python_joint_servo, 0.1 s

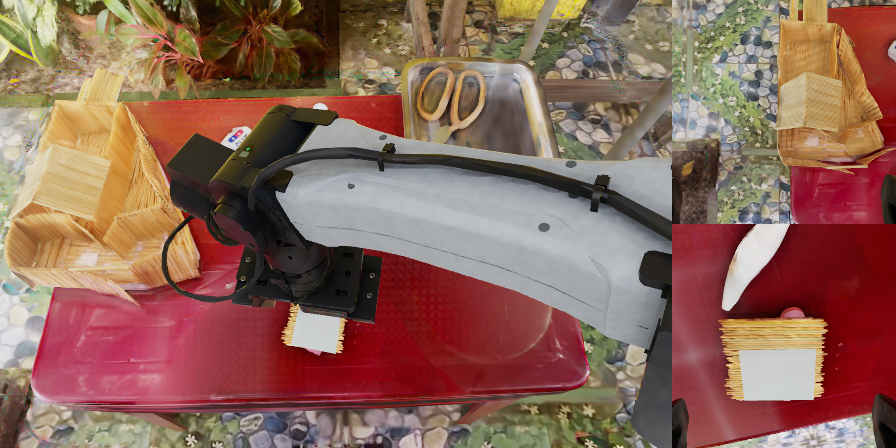R joints 59 121 97 -70 0 69, 202 21 70, -4 -6 -100, -18 -98 7, 92. L joints 14 77 98 -83 6 12, 277 360 318, 47 1 -88, 1 -100 -1, 98. Camera 45 1 568, 45 -1 -89, -2 -100 0
right.servo_j([1.026, 2.120, 1.697, -1.220, -0.001, 1.206])
right.gripper.move(0.092)
left.servo_j([0.239, 1.348, 1.711, -1.455, 0.096, 0.204])
left.gripper.move(0.098)

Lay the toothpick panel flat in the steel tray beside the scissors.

right.servo_j([1.044, 2.092, 1.678, -1.216, 0.000, 1.241])
